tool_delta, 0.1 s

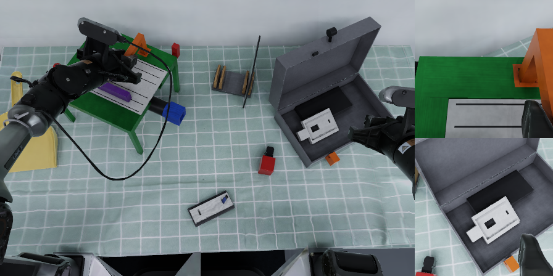R 328 539 250, 10 71 70, 99 -3 -11, 29. L -162 633 448, 35 60 72, 90 0 -43, 25. Camera 847, 3 93 37, 100 -3 0

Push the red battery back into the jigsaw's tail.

R499499503500499500502 L500499497500500501501
